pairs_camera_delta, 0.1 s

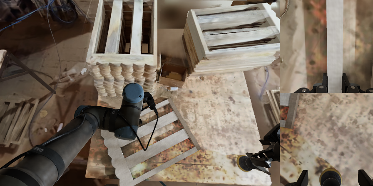R 457 221 635, -12 24 96, 81 -54 23, 80. L -26 124 842, 1 41 91, 42 83 -38, 23. Camera 835, -1 -41 -91

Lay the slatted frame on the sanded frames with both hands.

R: position x=+0 y=+0 z=+0 grip=+1 | L: position x=+4 y=+0 z=+0 rotation rx=+0.0 ry=-0.5 rz=-1.1 grip=-23
